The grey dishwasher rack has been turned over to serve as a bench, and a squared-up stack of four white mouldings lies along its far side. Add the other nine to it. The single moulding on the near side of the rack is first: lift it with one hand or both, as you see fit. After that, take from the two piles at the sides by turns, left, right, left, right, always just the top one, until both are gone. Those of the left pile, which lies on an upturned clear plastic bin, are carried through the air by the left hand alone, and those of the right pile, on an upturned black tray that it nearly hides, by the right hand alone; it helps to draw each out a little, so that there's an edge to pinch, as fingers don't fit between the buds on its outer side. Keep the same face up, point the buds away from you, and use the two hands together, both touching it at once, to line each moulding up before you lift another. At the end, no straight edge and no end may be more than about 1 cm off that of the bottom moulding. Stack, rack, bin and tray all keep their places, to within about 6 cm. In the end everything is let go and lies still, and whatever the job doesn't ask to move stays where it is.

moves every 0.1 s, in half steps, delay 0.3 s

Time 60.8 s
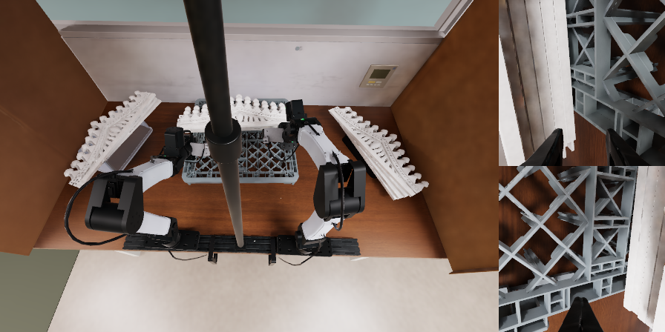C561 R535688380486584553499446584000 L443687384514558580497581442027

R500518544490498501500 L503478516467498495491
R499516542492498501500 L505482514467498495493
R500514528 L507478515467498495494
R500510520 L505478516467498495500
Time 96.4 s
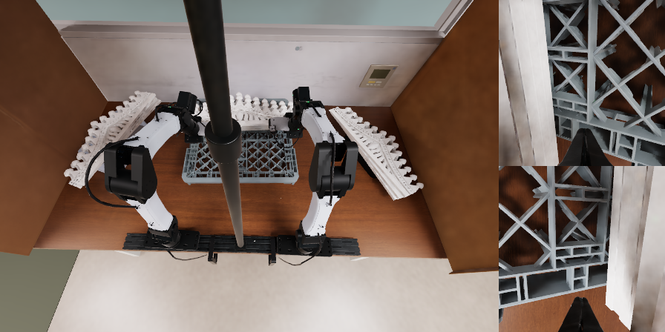C561 R542689392486588546499453588000 L451683389514589542500543410000

R494476531516498503500 L491478535516496505500
R496480522512498501500 L490484527514496505500
R496478524512498501500 L490484529514494505500
R496476526514498503500 L488482531517494507500
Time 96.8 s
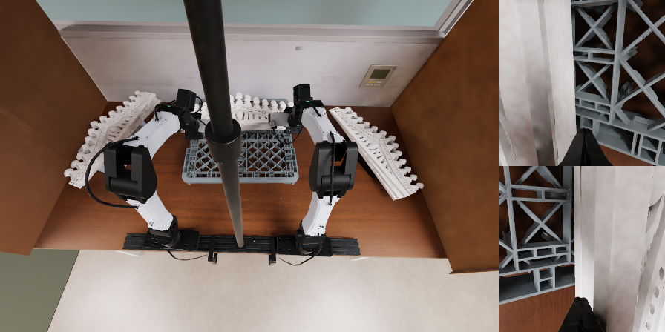C561 R542685398486582555500444583000 L451680393514586549501550413000

R496480520510498501500 L488482531515494507500
R497488508 L488482527515494507500
R498494504 L490484525512496505500
L492484521512496505500
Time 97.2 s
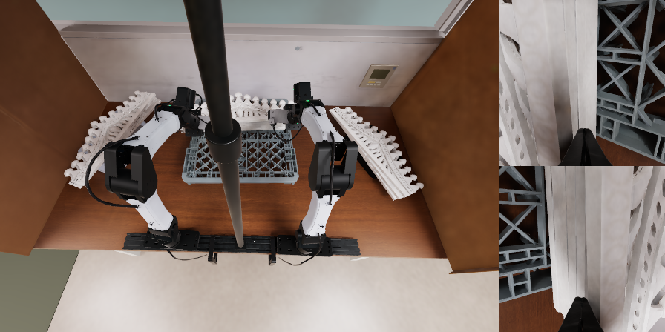C561 R541683403484578561500439579000 L451678397513583555502555417000

L493488517508496505500
L493490513506496503500
L493490511506498503500
L495492510506498503500
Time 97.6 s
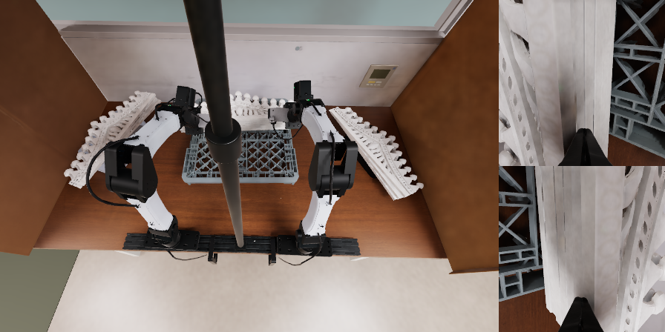C561 R541682404484577562500437578000 L451677399512581558502558419000

L495492508506498503500
L495494506
L496496504
L496498502
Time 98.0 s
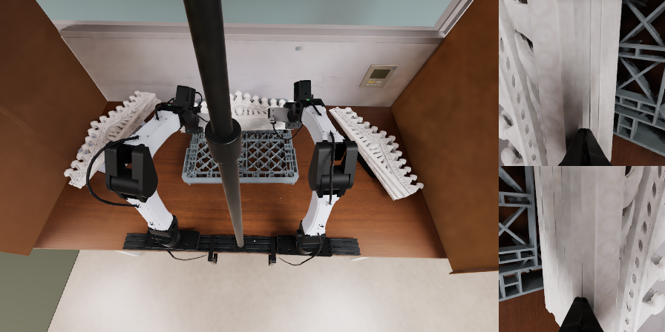C561 R541682404484577562500437578000 L450676400511580560502560420000

hold
hold
hold
R501500486 L501500484
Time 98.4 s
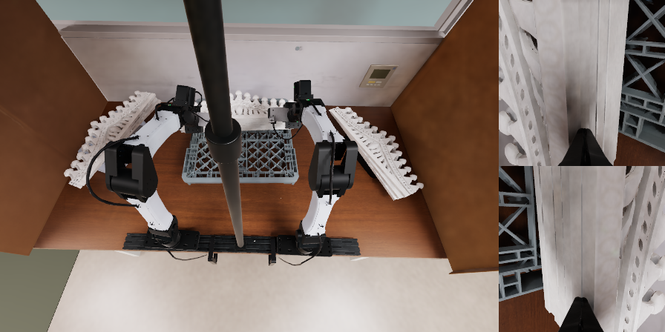C561 R541682404484577562500437578000 L450676401510579561502561421000

R502500474 L502500470
R500502452 L490500447498496498514
R498498432 L480498429496492496508
R494484430500502498500 L458492431495484492511
R487476437500502498500 L436496435493476489506
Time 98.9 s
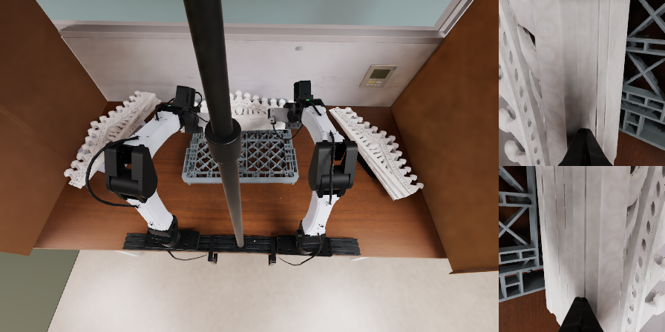C561 R541683403484578561500438579000 L449676399509579561502561421002

R485484441498502498500 L429506440491474487505
R487496439492504499500 L431510439491474485510
R489498437492506497500 L435510439491474483509
R489496439492508497500 L441510441490476481505
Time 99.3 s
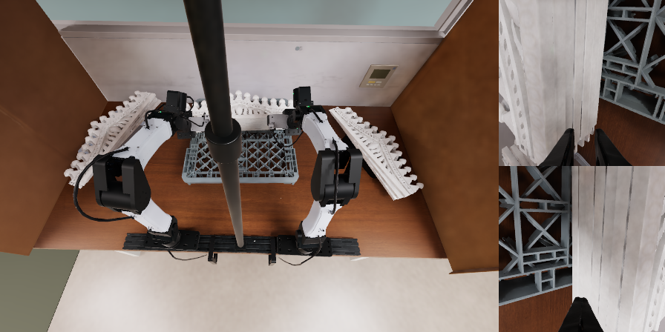C561 R539682394483579560498439579000 L441674392505579561509561421015

R493494442494508497500 L443508440490476481510
R496494450496508498500 L443510440490476479510
R498496454496508498500 L447510442490478479505
R501498464496508498500 L449510442490478479509
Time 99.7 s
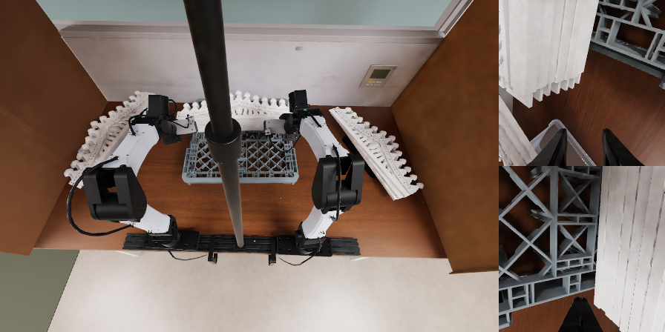C561 R536682386484582555497444583000 L427674385498580560524558422026

R504498474498508498500 L449510442492478479509
R506498479500506498500 L453510444492478479505
R506498479 L453510446492478479510
R506498479 L453510446492478479510
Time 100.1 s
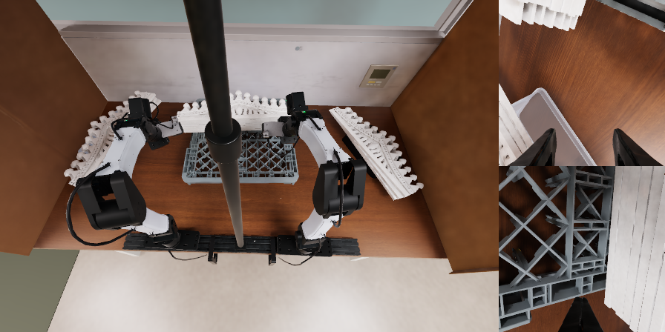C561 R534681382484583554498445584000 L413674379493583556538554425039

R506500479 L454506450494478478505
R505496486 L452500454496478480510
R503498492 L450496456498480480509
R502502496 L451492462501480482505
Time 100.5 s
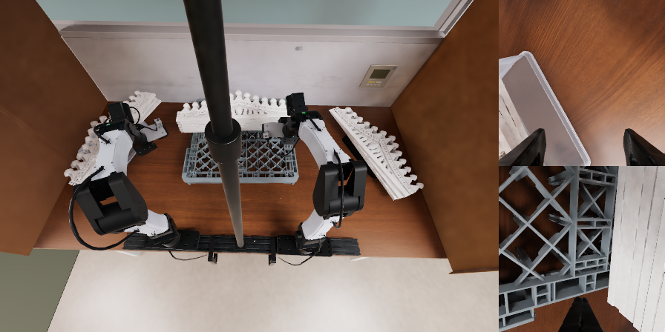C561 R535682381485583554498446584000 L400675371490586550553548430051

R500504498 L449492466501480482510
L449496468498482480510
L451500468496482480500
L449502470499482482509
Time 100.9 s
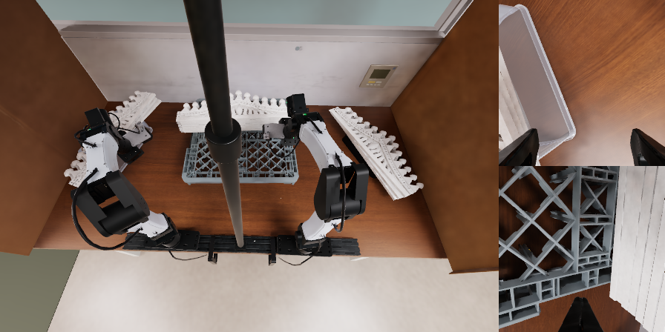C561 R535681380487583554499445584000 L388675363487588547566542438062

L447500468499482482509
L447500470499482482505
L447500470499482482510
L447500470501482482510
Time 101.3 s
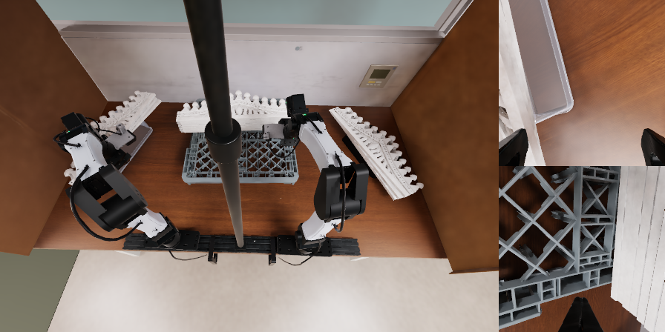C561 R535681380487583554499445584000 L375675356486590542577536448076

L447500470501482482505
L445502470501482484507
L445502470501480484507
L448504472501482482500
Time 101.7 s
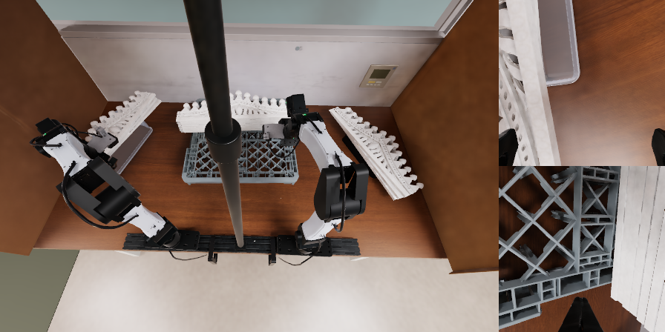C561 R535681380487583554499445584000 L363675349485592537586530458087

L447510470501484484500
L450518472501486486500
L460520475503490486500
L475516484503494488500
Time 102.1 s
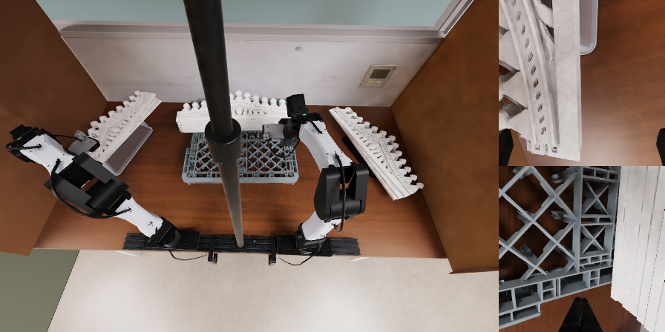C561 R535681380487583554499445584000 L349675342485594532592525471093

L483518489503496490500
L489518493505498490500
L492520495505498490500
L492518497505500490500
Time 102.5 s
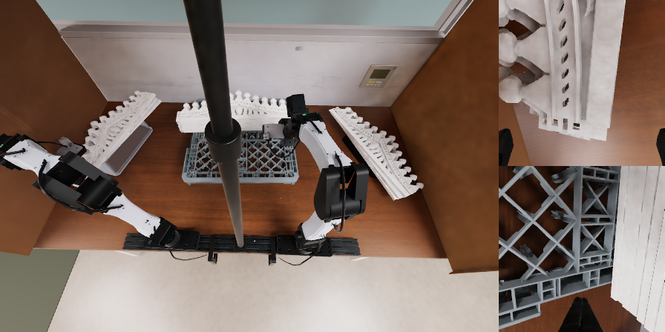C561 R535681380487583554499445584000 L341678337485594530595522477093

L494514502505500492500
L496510504505502494500
L502514506505502494500
L505516508507502493500
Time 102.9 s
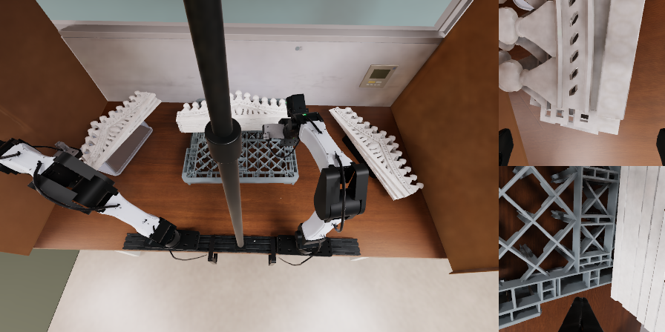C561 R535681380487583554499445584000 L338680334486595528596520479093

L509522509507502493500
L513524507505502492500
L521524506505502488500
L522524504503502488500
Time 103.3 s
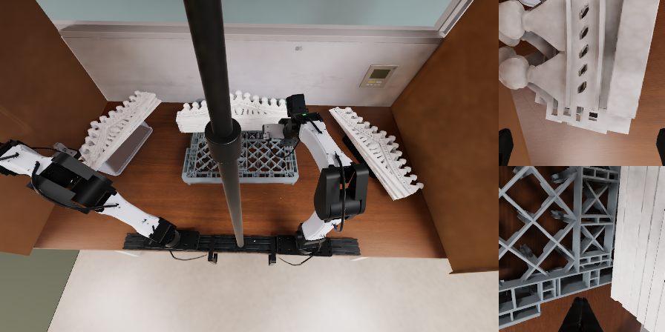C561 R535681380487583554499445584000 L336681334485595529595522479093

L522522504503502488500
L522524504503502488500
L522522504505502488500
L518518505503502490500
L510510505503502492500
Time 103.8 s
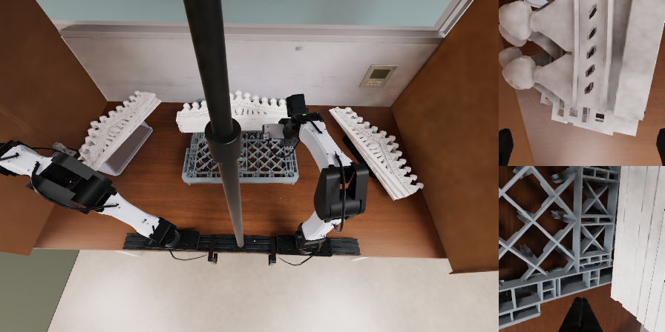C561 R535681380487583554499445584000 L335682334485594529595522479093

L506506503
L504502502
L504498498
hold
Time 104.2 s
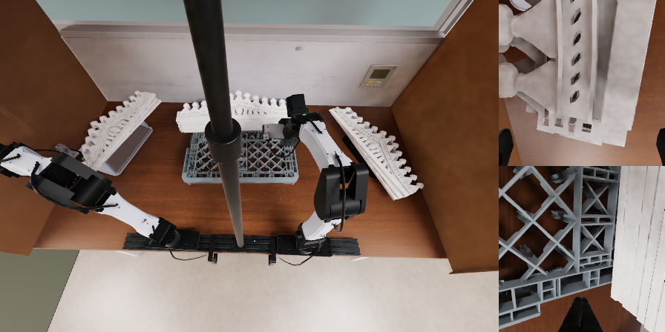C561 R535681380487583554499445584000 L337684335488594531596519479093

hold
hold
hold
hold
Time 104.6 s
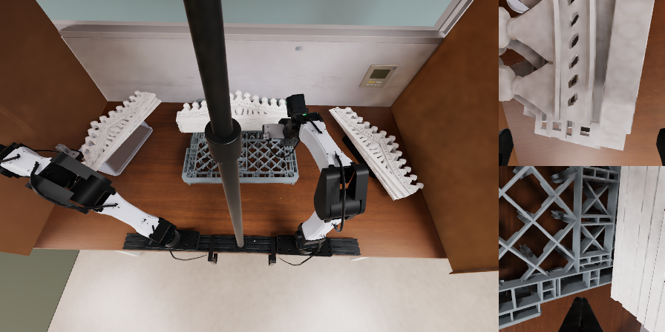C561 R535681380487583554499445584000 L337684335489594531596518479093

L500504500
L500510500
L504516498
L502518498
L500516498
L500516498
L500516498
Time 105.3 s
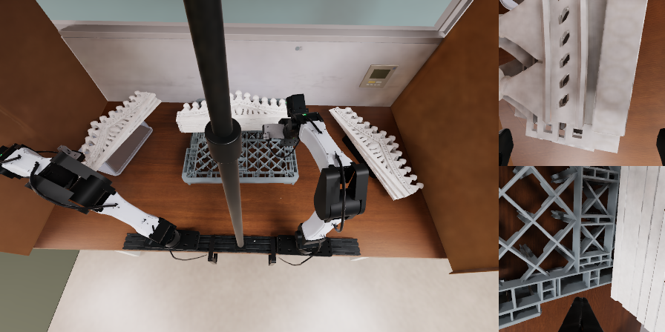C561 R535681380487583554499445584000 L338686335491595531596516479093

L498508498
hold
hold
hold
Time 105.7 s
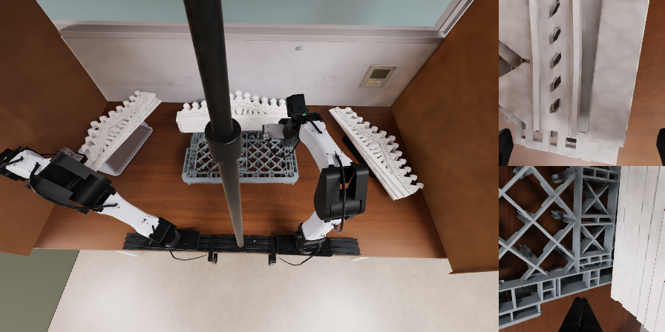C561 R535681380487583554499445584000 L339689334491595531596516479093

hold
hold
hold
L500496500
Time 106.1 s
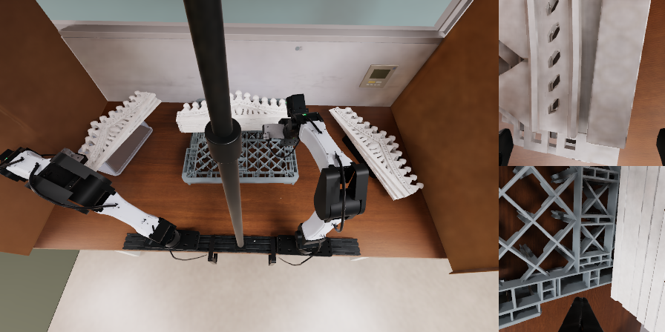C561 R535681380487583554499445584000 L338689334491595531596516479093

L498494500
L500494500
L500494500
L500494500
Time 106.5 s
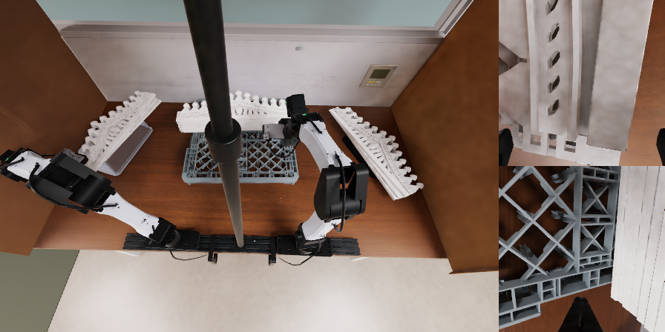C561 R535681380487583554499445584000 L338690334491595531596516479093

L500494500
L500494500500500502460
L500494500500500502460
L500496500500500502467
L502498500500500500480
L502498500500500500481
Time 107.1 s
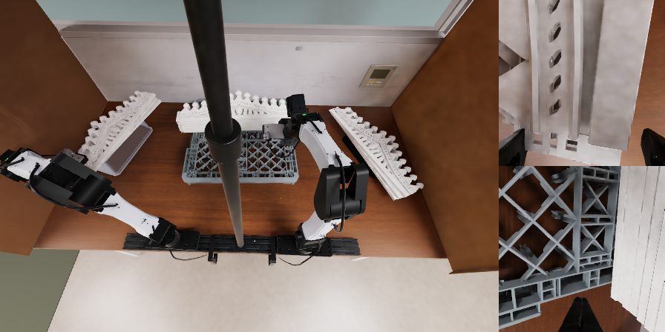C561 R535681380487583554499445584000 L338689334490595531596517479067

L500498500500500500481
L500484500500500504490
L500470500503500508490
L500462500503500510490
L502458502505500512490
L524466500507496507490
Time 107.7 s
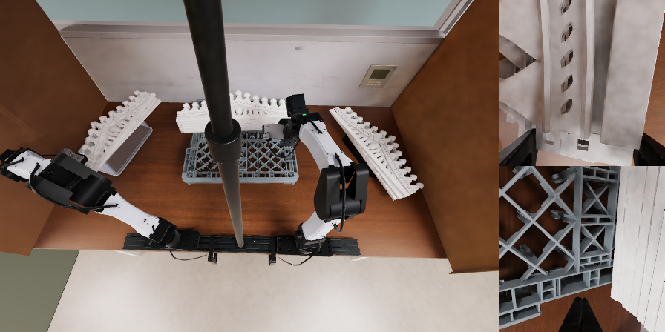C561 R535681380487583554499445584000 L338689334489594531596518479060

L546474496506492503490
L544478498506492502490
L534480503508492501490
L519494510508494499490
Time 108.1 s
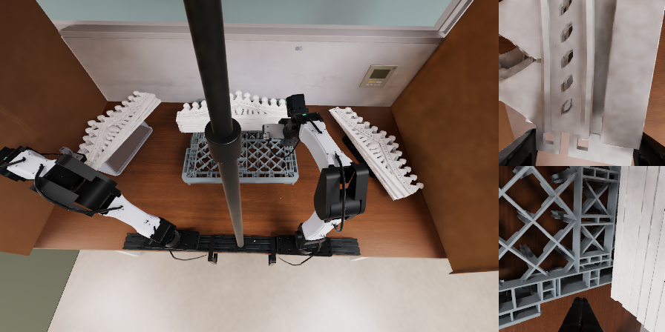C561 R535681380487583554499445584000 L341684332484594530595522480060

L509506515508496499490
L501516518508498499490
L501524518506498498490
L501516516506498498519
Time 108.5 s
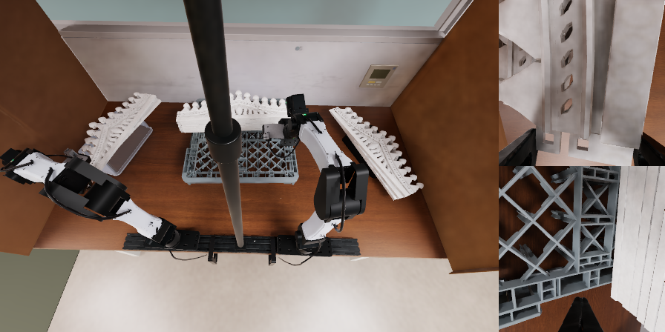C561 R535681380487583554499445584000 L346683329482594529596523483060

L501508514504498498519
L499504512504498498514
L503504512
L503504512
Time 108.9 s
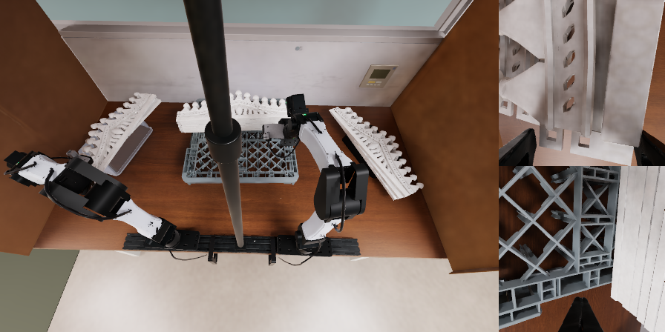C561 R535681380487583554499445584000 L346685330482593531596524484070

L503504512
L509488509502500500500
L516472503
L522468504497504514500
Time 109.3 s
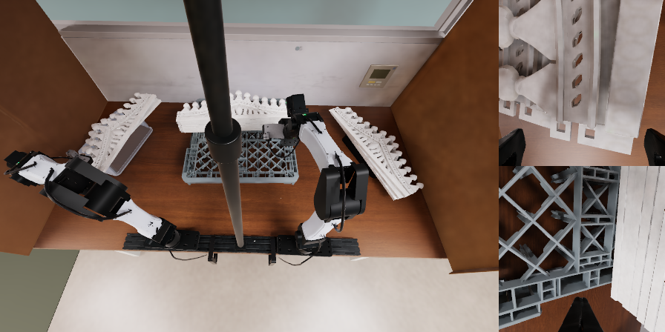C561 R535681380487583554499445584000 L346685330482593531596524484077

L523470510496508528500
L523480510491510539500
L522494502487510541500
L520500498485506541500
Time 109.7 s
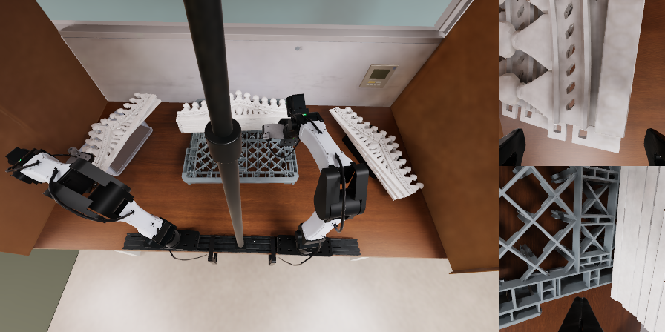C561 R535681380487583554499445584000 L349682332478592533594528483077

L520502496483506543500
L518502495486504545495
L517502493488502545495
L517502493488502545494
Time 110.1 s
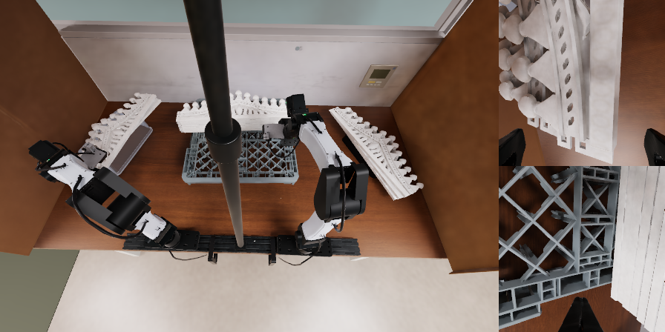C561 R535681380487583554499445584000 L354679337460584536583550477077

L517504493488500545500
L517506493492498545493
L517508493496494545494
L517510493498492544492
